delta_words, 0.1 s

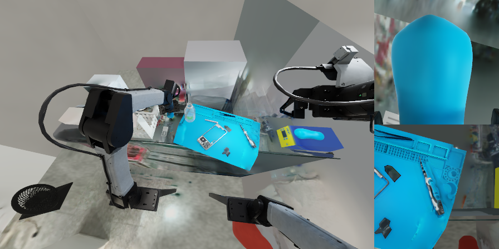R 316 243 187, 6 87 48, 99 -2 -10, 98. L -136 536 439, -11 90 43, 98 1 22, 73. Camera 550, -4 86 52, 100 4 0

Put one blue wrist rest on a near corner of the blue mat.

R right 0 L right 1 tipaway 0 close 43
